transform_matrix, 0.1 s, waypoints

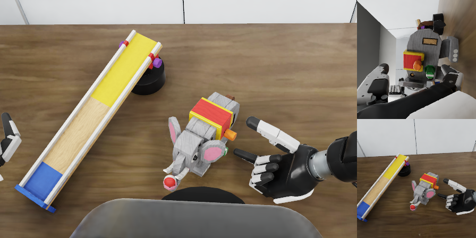R 421 -84 88, 56 82 13, -1 16 -99, 98, tips -5 77 186, -4 196 181, -14 122 115, -33 124 111, -52 127 109. L 377 322 260, 98 -7 -19, -7 -100 0, 34, tips 10 115 181, 8 168 177, 17 123 114, 36 124 110, 55 127 108. Camera -5 -6 864, 52 5 -85, 0 -100 -6
right matrix: 0.830 -0.009 0.558 0.421 -0.550 0.157 0.821 -0.084 -0.095 -0.988 0.126 0.088; gripper: 0.098; thumb: -0.005 0.077 0.186; index: -0.004 0.196 0.181; middle: -0.014 0.122 0.115; ring: -0.033 0.124 0.111; little: -0.052 0.127 0.109
left matrix: 0.189 -0.067 0.980 0.377 -0.014 -0.998 -0.065 0.322 0.982 -0.001 -0.189 0.260; gripper: 0.034; thumb: 0.010 0.115 0.181; index: 0.008 0.168 0.177; middle: 0.017 0.123 0.114; ring: 0.036 0.124 0.110; little: 0.055 0.127 0.108

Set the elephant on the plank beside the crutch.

right matrix: 0.832 -0.039 0.553 0.425 -0.542 0.154 0.826 -0.073 -0.118 -0.987 0.107 0.084; gripper: 0.105; thumb: -0.005 0.078 0.186; index: -0.004 0.195 0.181
left matrix: 0.195 -0.067 0.979 0.376 -0.008 -0.998 -0.067 0.321 0.981 0.005 -0.195 0.260; gripper: 0.042; thumb: 0.010 0.116 0.181
